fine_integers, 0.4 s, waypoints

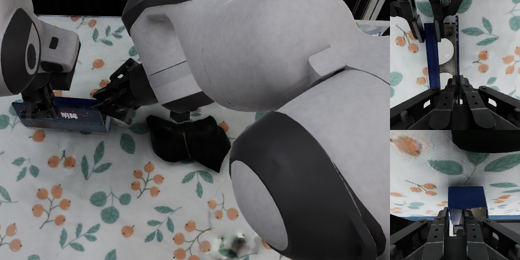R 542 198 54, 4 79 -61, -100 5 0, 21. L 505 283 87, -5 -1 -100, -100 6 5, 4. Camera 79 10 847, 46 1 -89, 3 -100 0
54234,19767,5419,-16238,17108,7976,2071,50501,28281,8657,21280,-22503,-398,388

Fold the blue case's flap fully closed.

54325,19645,4641,-16237,17220,7896,2,51447,28240,7915,21319,-22514,-543,0
